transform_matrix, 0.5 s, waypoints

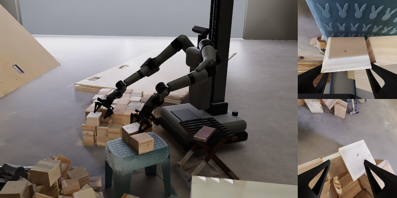R 664 -154 231, 63 20 -75, 57 -78 27, 90. L 572 407 362, 61 17 -78, -22 98 5, 87. Camera 972 1779 1050, -31 -89 -34, -95 33 0
right matrix: 0.529 0.567 0.631 0.664 0.592 -0.780 0.205 -0.154 0.608 0.265 -0.748 0.231; gripper: 0.090
left matrix: -0.765 -0.216 0.607 0.572 -0.139 0.975 0.172 0.407 -0.629 0.047 -0.776 0.362; gripper: 0.087

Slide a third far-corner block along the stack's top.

right matrix: 0.516 0.572 0.638 0.670 0.595 -0.775 0.214 -0.150 0.617 0.270 -0.740 0.237
left matrix: -0.763 -0.217 0.608 0.572 -0.140 0.975 0.172 0.406 -0.631 0.046 -0.775 0.362; gripper: 0.047
